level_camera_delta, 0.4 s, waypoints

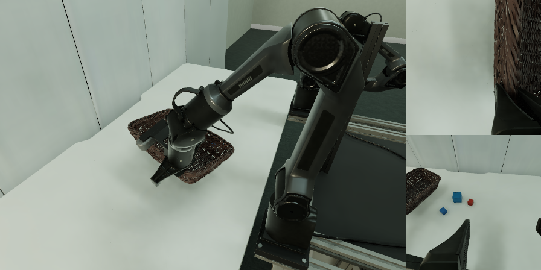R 290 300 917, -84 51 18, 21 1 98, 100. L -64 461 478, -14 89 43, 66 -24 71, 13. Camera 588, 0 59 81, 100 0 0

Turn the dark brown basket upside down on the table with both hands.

L447482521493515521487
